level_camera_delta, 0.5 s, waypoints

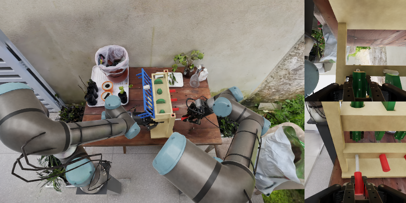R 190 890 430, -64 77 -4, -6 0 100, 17. L 54 874 419, 98 18 7, -7 0 100, 27. Camera 1036, 0 85 52, 100 0 0

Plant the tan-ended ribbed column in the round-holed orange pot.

R528439508500500500517 L499567499500500500499
